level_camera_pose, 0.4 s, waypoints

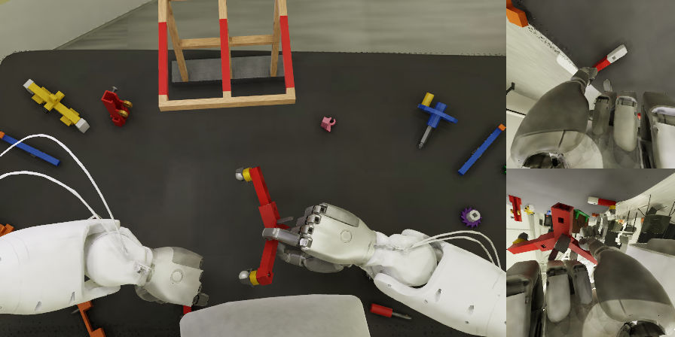R 32 862 159, -84 53 11, 38 72 -58, 11, tips -44 -82 193, -43 -99 194, -28 -73 100, -8 -77 94, 10 -85 84. L -127 957 82, 0 100 0, 100 0 8, 26, tips -49 75 194, -47 109 192, -28 77 99, -7 79 94, 11 85 83. Camera 1015, 0 95 32, 100 0 0
R508715290416553511538572442011t500500500i500500500m500500500r500500500l500500500 L468739271500600500600500508026t500500500i500500500m500500500r500500500l500500500

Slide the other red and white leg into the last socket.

R508715290416553511538572442000 L468742271500600500600500508028i500499500
